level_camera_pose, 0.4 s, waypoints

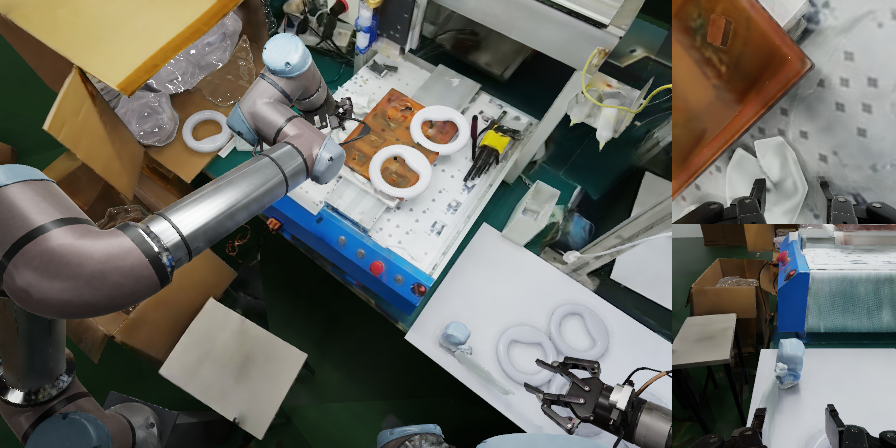R 393 862 57, -64 62 46, 59 1 81, 49. L -9 811 613, 26 94 22, -94 30 -17, 44. Camera 994, 0 91 41, 100 0 0
R598715264436562546559501581049 L498703403526594522406530483044

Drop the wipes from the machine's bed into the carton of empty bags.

R598715264436562546559500581049 L498703403526594523406530483004
